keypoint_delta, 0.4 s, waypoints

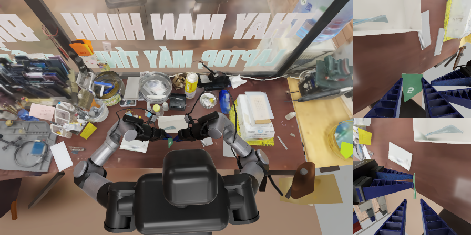R -6 1086 222, -70 71 -4, 71 71 5, 25. L -45 1112 240, 71 71 4, 71 -71 5, 34. Camera 1262, 0 95 31, 100 0 0

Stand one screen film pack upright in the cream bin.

R484520496505506501494494500 L500500500476524498524476502
